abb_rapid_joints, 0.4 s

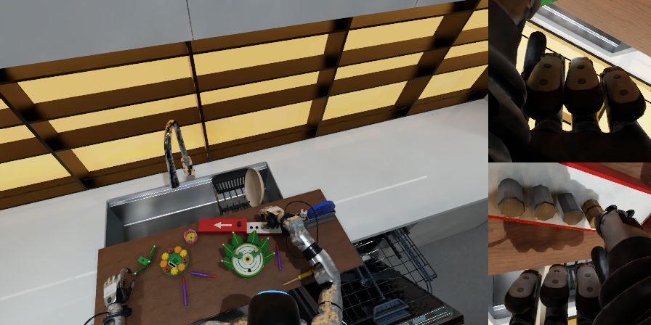R joints -64 -27 40 24 -19 15 43, 401 -8 77, -22 46 -86, -91 -40 2, 23, tips 13 -88 143, 10 -122 142, 12 -90 92, 28 -90 92, 44 -95 87. L joints 10 51 71 52 23 -56 -36, 191 473 83, 61 -29 -73, 75 50 43, 22, tips -7 96 134, -8 130 134, 0 97 84, 14 99 85, 28 102 82. Camera -56 61 1038, 63 1 -78, 1 -100 -1
T_ROB_R: MoveAbsJ [-64.5,-26.6,39.8,23.8,-19.2,14.7,43.2], vmax, fine, tool0;
T_ROB_R: g_MoveTo 22.9;
T_ROB_R: Set_thumb [13.0,-88.4,143.5];
T_ROB_R: Set_index [10.4,-122.2,141.7];
T_ROB_R: Set_middle [11.7,-90.4,92.2];
T_ROB_R: Set_ring [28.1,-90.2,92.3];
T_ROB_R: Set_little [43.8,-94.5,87.3];
T_ROB_L: MoveAbsJ [9.6,51.1,71.3,51.7,23.0,-56.3,-36.1], vmax, fine, tool0;
T_ROB_L: g_MoveTo 21.7;
T_ROB_L: Set_thumb [-6.7,96.2,134.2];
T_ROB_L: Set_index [-8.4,129.6,133.9];
T_ROB_L: Set_middle [0.2,97.0,84.1];
T_ROB_L: Set_ring [13.6,98.6,84.7];
T_ROB_L: Set_little [28.4,101.7,81.8];

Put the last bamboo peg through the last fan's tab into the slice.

T_ROB_R: MoveAbsJ [-64.2,-26.4,40.6,22.6,-19.8,15.1,42.9], vmax, fine, tool0;
T_ROB_R: g_MoveTo 27.0;
T_ROB_R: Set_thumb [13.0,-88.5,143.4];
T_ROB_R: Set_index [10.4,-122.1,141.6];
T_ROB_L: g_MoveTo 25.4;
T_ROB_L: Set_index [-8.4,129.5,133.9];
